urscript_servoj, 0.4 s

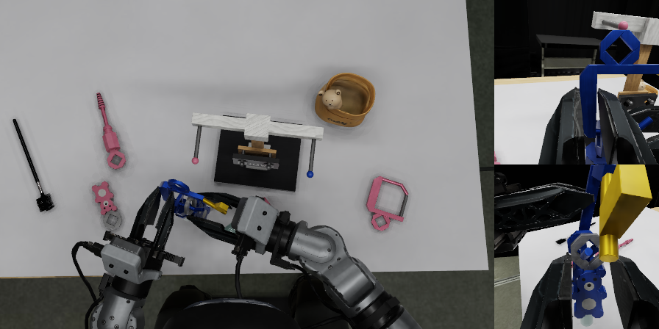R joints -9 -20 35 -15 16 7 30, 213 64 148, 34 93 -12, 93 -35 -6, 27. L joints 29 24 -12 -26 -18 -22 -6, 224 109 181, 93 -34 11, -36 -93 12, 13. Camera 109 0 1028, 18 0 -98, -1 -100 0
servoj([-0.1518, -0.3458, 0.6082, -0.2582, 0.2795, 0.1212, 0.5153]) # right
rq_move(168) # right
servoj([0.5053, 0.4215, -0.2131, -0.4594, -0.3204, -0.3890, -0.1067]) # left
rq_move(214) # left

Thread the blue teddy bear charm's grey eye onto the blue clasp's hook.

servoj([-0.1450, -0.3443, 0.6162, -0.2588, 0.2752, 0.1207, 0.5141]) # right
rq_move(255) # right
rq_move(255) # left
